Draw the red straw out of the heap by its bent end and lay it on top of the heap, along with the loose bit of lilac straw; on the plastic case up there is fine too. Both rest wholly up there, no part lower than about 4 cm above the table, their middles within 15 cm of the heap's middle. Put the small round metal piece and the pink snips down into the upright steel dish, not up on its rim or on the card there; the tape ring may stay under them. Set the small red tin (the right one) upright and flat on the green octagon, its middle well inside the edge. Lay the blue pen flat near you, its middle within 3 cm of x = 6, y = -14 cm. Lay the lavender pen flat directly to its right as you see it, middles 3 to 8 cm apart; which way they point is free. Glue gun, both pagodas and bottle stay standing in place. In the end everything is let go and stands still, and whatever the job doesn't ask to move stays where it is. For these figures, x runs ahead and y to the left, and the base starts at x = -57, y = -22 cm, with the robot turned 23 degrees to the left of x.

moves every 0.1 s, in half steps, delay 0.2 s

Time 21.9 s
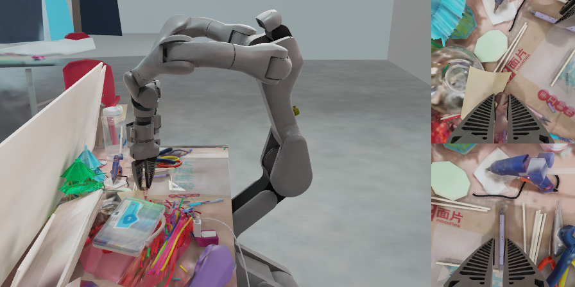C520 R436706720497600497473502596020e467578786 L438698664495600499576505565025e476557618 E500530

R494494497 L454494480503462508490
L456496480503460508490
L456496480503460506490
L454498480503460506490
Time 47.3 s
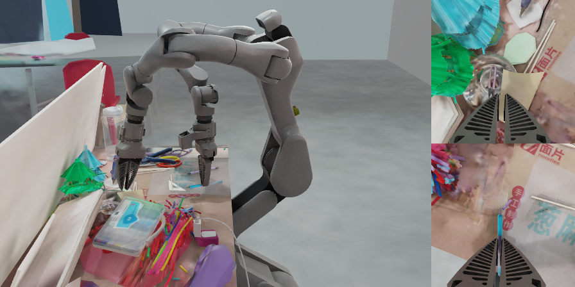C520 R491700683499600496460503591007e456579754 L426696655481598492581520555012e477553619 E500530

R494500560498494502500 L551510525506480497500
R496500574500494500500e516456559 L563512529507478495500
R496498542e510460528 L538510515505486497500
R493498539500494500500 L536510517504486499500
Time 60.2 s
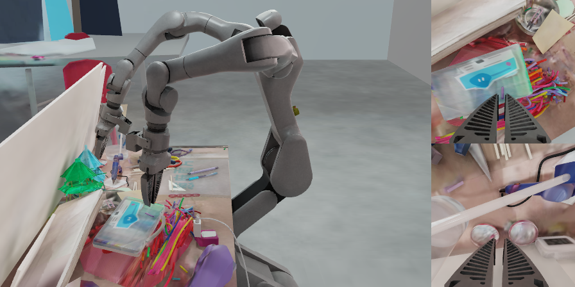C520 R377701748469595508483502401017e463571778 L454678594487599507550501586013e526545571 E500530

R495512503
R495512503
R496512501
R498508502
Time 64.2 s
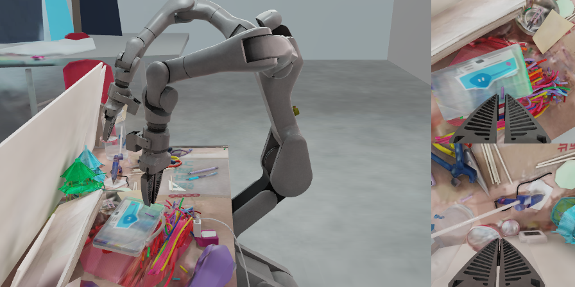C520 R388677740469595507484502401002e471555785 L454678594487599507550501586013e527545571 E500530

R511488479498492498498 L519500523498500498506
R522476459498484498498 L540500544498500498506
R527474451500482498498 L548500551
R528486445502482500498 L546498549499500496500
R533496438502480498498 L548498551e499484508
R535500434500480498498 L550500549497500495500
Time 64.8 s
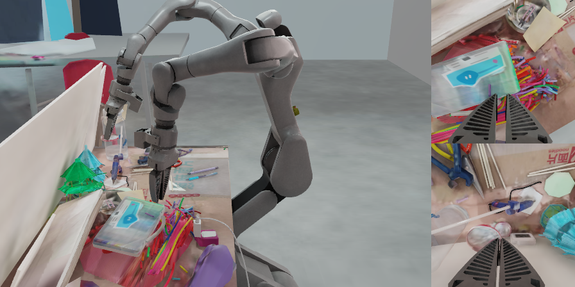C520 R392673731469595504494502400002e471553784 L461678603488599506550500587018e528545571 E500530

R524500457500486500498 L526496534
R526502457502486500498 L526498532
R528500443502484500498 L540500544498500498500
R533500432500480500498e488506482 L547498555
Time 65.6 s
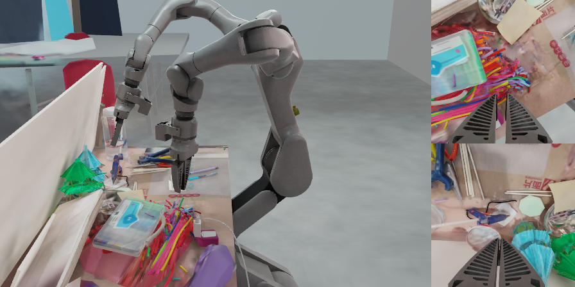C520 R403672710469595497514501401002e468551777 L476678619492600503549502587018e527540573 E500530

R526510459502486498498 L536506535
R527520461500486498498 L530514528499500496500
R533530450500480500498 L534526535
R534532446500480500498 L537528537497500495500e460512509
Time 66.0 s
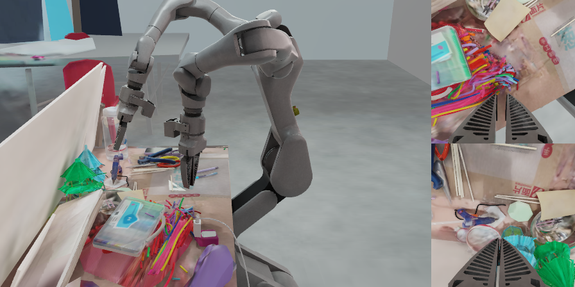C520 R407673700470595494523502403002e466551773 L483679627494600503548500588018e524541574 E500530

R531544452500480500498 L531534526e461518507
R526556455500480500498e479542477 L524544515499500494500
R528562459502480498498e479546479 L517542510
R524568469502482498498 L511536510
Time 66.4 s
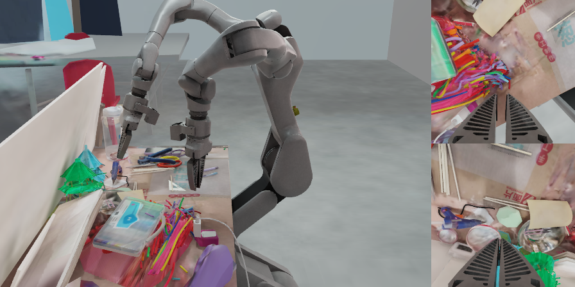C520 R412680690470595490537501407002e463555768 L488685632496600501548501588018e517543576 E500530

R522572473500482500498 L509532507
R522576473500482500498 L509530505498500498500
R516554484500488500498 L507520505
R510554485500490500498 L505522505
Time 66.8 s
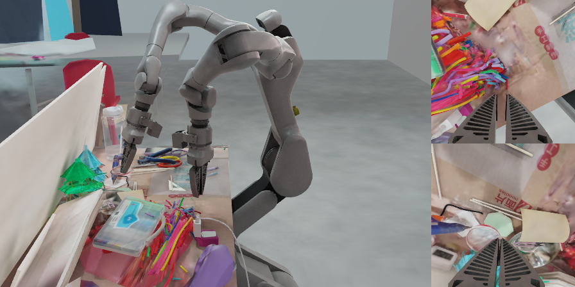C520 R416693683471595486548502412002e460563764 L490691634497600501548500588018e512546577 E500530

R503566480500490500498 L504528503
R506554487502492498498 L502522500
R503536494 L502520502498500498500e476504515
R498528498e496526497 L502522502e472504516
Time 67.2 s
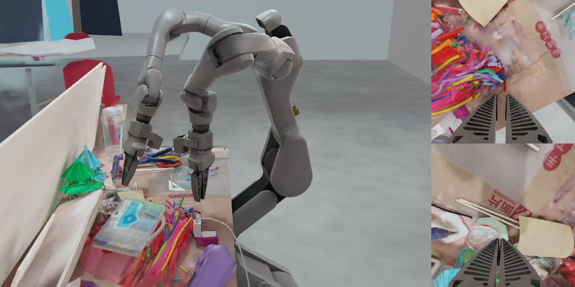C520 R417703680472595484552502415002e458570761 L491696635498600501548500588018e508548578 E500530

R500524502e498524502 L503522505
R504520503 L506520503
R502510502 L504518503
R504506503 L502516502
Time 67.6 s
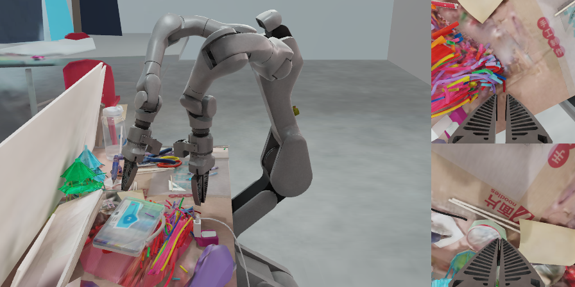C520 R416706679472595485553502415002e457573759 L491699635498600500548501588018e504549580 E500530

R504504501500498500514 L502514502498500498500
R504504503500498500509 L502512502
R513476508500498500507 L504510501
R518452513 L502508500
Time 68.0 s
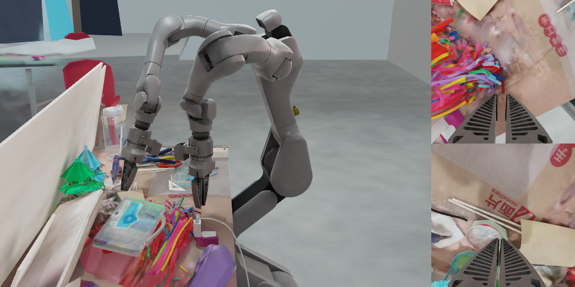C520 R416706679472595485553502415011e457573760 L491702636499600500548501588018e502551581 E500530

R512448514 L500504500
R508454513500500500534 L498504500
R510460514500500500534
R509464511500500500519 Le493494507
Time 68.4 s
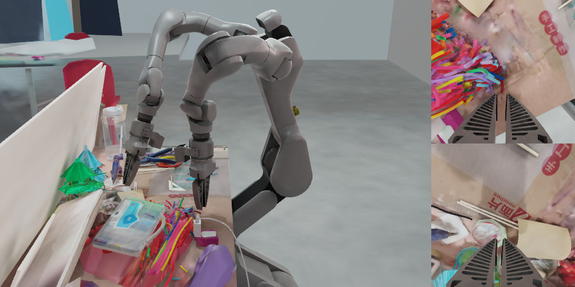C520 R418698681472595484553502415025e458568763 L492703636500600500548500588018e501551582 E500530

R507472509 Le495492509
R505478509
R505482509 L498502500
R505486507
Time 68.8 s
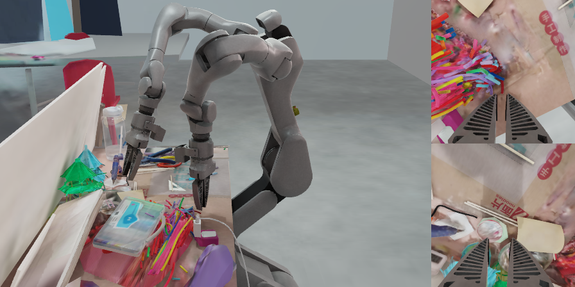C520 R419692683472595484553501415043e460564766 L492703636500600500548501588018e500551582 E500530

R505488507
R507488507
R507488507
R505488507
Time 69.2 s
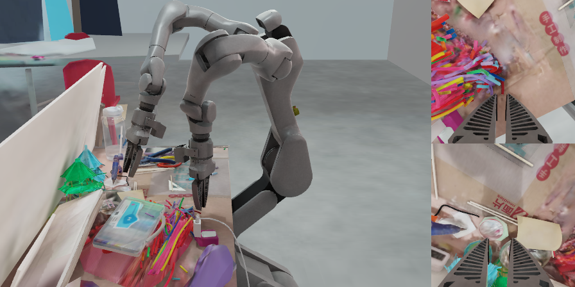C520 R420690684472595484553501415043e461562768 L492703636499600500548501588018e500551583 E500530

R503494505
R504498503
R506500503
R504500503
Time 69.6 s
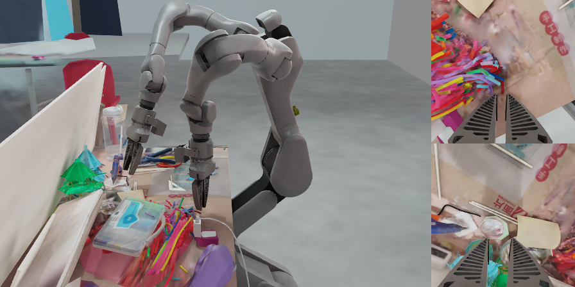C520 R420688684472595484553501415043e461561768 L492703636499600500548501588018e500551583 E500530

R504500503
hold
hold
hold
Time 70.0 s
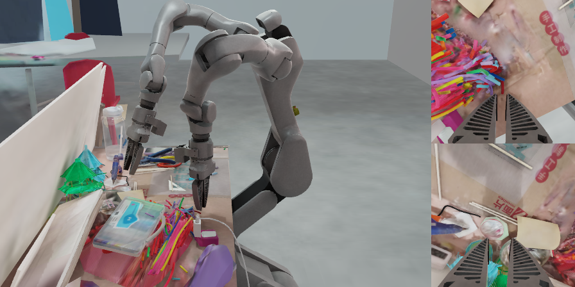C520 R420688684472595484553502415043e461561768 L492703636499600500548501588018e499552583 E500530

L500516502
L502534502
L506530503
L506520503
L500512502
L500508502
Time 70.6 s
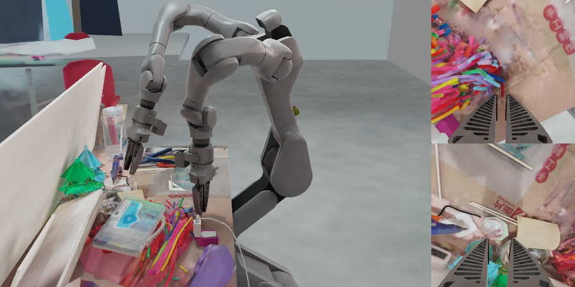C520 R420688684472595484553502415043e461561768 L492709636499600499548501588018e497554583 E500530

L500502502500500500495
L500500502500500500495
L500500502500500500495
L500500502500500500495
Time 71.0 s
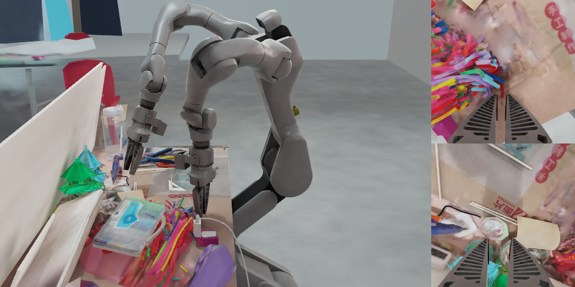C520 R420688684472595484553502415043e461561768 L492710636500600499548501588013e496555584 E500530

L500500502500500500495
L500500500500500500495
L500500500500500500495
hold
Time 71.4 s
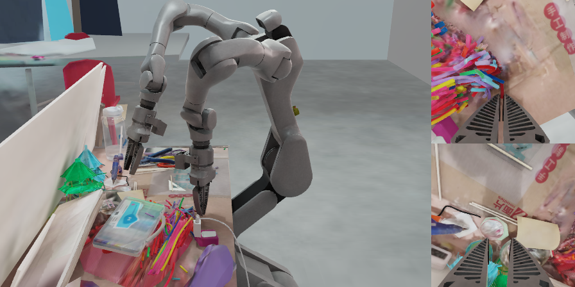C520 R420688684472595484553502415043e461561768 L492710636500600500548501588005e496555584 E500530

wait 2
L503498508500500500509
L506496517
L517496539
L525498554
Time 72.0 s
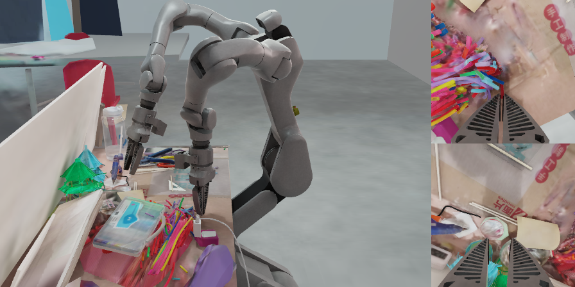C520 R420688684472595484553502415043e461561768 L491709637499600499548501588005e495556585 E500530

L530502561
L532504561e452504558
L534504565e448500570
L531500569
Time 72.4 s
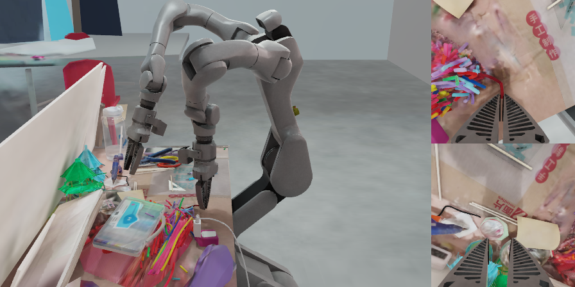C520 R420688684472595484553502415043e461561768 L495709649499600500547501588005e488558592 E500530

L529502556
L533502557e464502572
L534502563e462498588
L526500560
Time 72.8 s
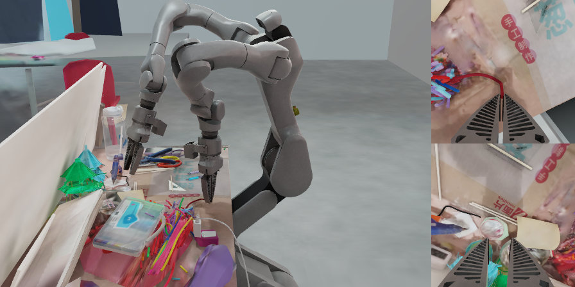C520 R420688684472595484553502415043e461561768 L500709661499600499547501588005e480559604 E500530

L528498558
L528496558e482500576
L525498550e487488579
L514458532
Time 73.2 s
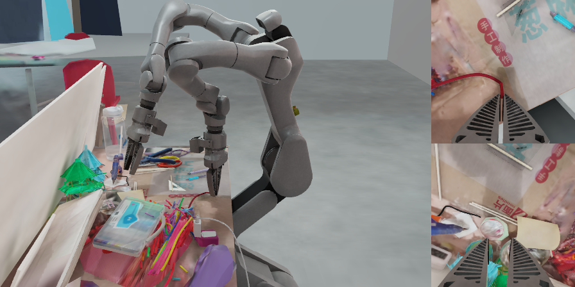C520 R420688685472595484553502415043e461561768 L505708673500600500547501588005e476558617 E500530

L507418519
L501440504e523438497
L497480495e511468506
L501498496
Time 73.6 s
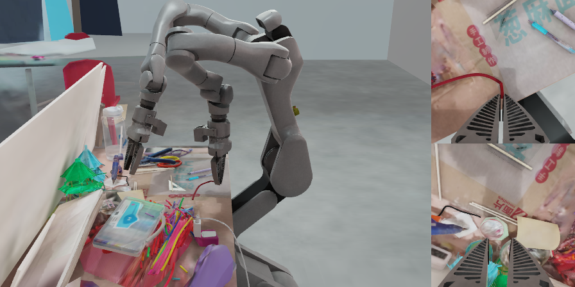C520 R420688685472595484553502415043e461561768 L506698679499600500547500588005e476552623 E500530

L505500497
L505500497
L505500497
L504500499
L504500499
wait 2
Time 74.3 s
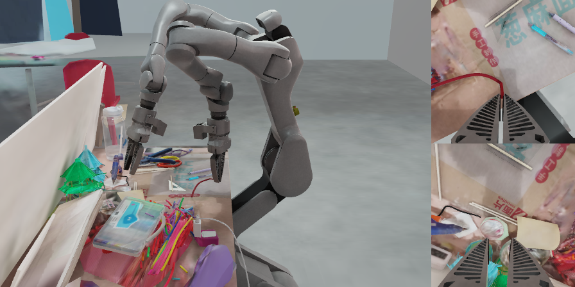C520 R420688685472595484553502415043e461561768 L506698678499600500548501588005e478549623 E500530

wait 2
L483490477500498500500
L468478455502496502500
L453470447503494505500
L451468447503496505500e549438448
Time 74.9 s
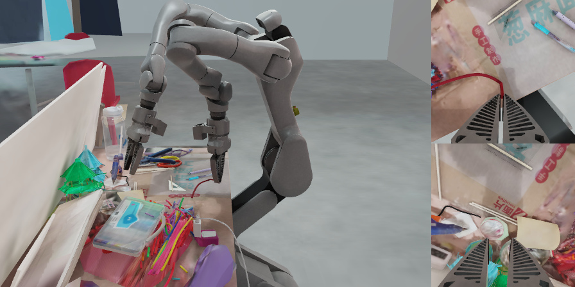C520 R420688685472595484553502415043e461561768 L504696673500600499547501588005e480546619 E500530

L448468449503496506500e555438455
L445466448503496508500
L449466447503496506500
L449466447503496505500
